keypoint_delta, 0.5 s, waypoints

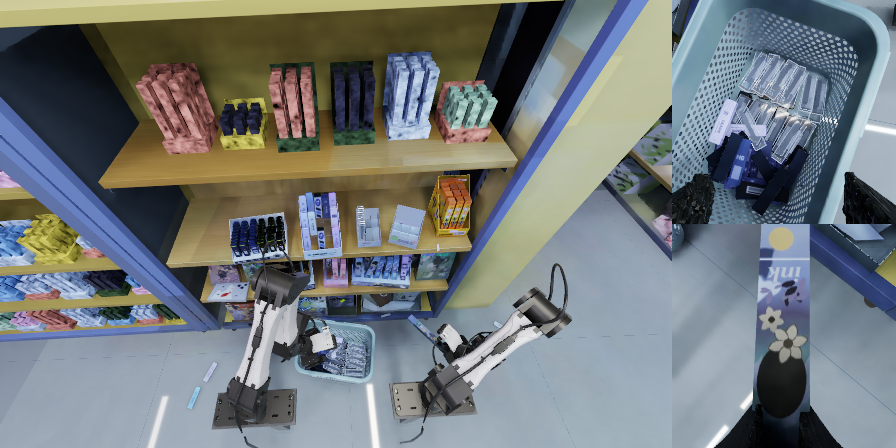R 358 1102 303, -35 83 43, 76 -2 65, 15. L -75 1040 281, 52 84 13, 22 1 -97, 64. Camera 1325, -2 78 63, 100 3 0

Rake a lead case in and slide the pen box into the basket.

R606543486590500549576502502 L501500500503497494501499502
